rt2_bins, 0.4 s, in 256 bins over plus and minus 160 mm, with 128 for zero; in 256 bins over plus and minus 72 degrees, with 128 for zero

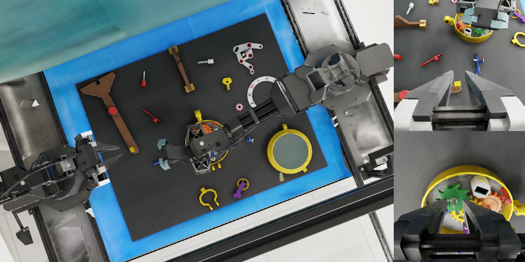R -70 24 52, 0 -2 -100, 98 -18 0, 17. L 2 248 202, 0 -82 -58, -100 -1 1, 15. Camera -108 43 1361, 7 -2 -100, -35 -94 0

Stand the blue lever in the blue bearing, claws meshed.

0 133 149 143 135 143 174 172 128 128 128 128 128 128 182
